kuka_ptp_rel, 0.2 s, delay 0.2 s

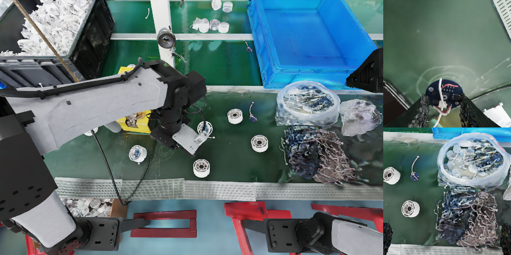R joints -13 77 100 -84 -7 -12, 277 -348 319, 48 2 -88, 2 -100 -1, 94. L joints -44 115 90 -72 2 79, 249 65 75, -11 6 -99, -83 54 13, 29. Camera 52 -2 565, 45 1 -89, 1 -100 -1

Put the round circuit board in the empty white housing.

L: PTP_REL {A1 -1.83, A2 2.56, A3 3.42, A4 -2.18, A5 2.82, A6 -8.95}
L: GRIP(23.9)
